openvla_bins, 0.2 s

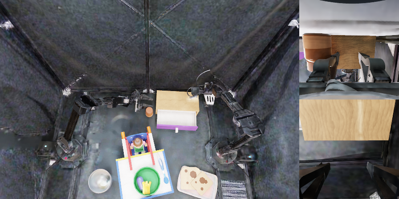R 372 8 1278, 0 44 90, 7 -89 44, 64. L 12 22 1331, 98 9 16, 1 -89 45, 44. Camera 1260, 0 -43 -90

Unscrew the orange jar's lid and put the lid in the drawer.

128 131 134 128 128 128 254 128 128 128 128 128 128 173
